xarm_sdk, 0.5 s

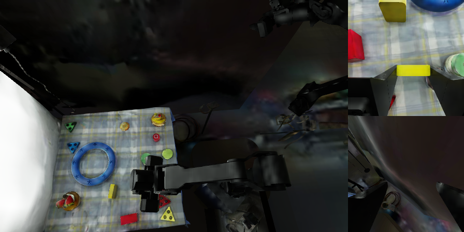R 354 -251 277, 77 0 -64, 0 -100 1, 86. L 236 490 40, 34 31 -89, 68 -73 0, 46. Camera 110 460 817, 30 -29 -91, -69 -72 0
right.set_servo_cartesian([354.3, -251.3, 277.2, 179.0, -50.5, 1.0])
right.set_gripper_position(850)
left.set_servo_cartesian([235.7, 490.3, 39.6, 179.7, -27.7, 42.9])
left.set_gripper_position(458)

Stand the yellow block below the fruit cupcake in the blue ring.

left.set_servo_cartesian([329.1, 537.1, 84.7, 179.7, -28.5, 41.9])
left.set_gripper_position(386)
